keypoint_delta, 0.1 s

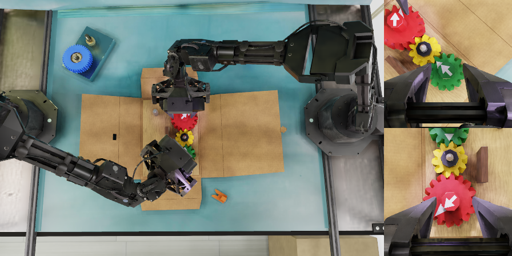R -26 761 179, 1 87 -49, -100 0 -2, 47. L -21 744 58, 46 76 46, 72 -1 -70, 41. Camera 823, 0 98 18, 100 0 0

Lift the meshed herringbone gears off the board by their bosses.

R502514500509496499500500499 L500517500501501498495499505
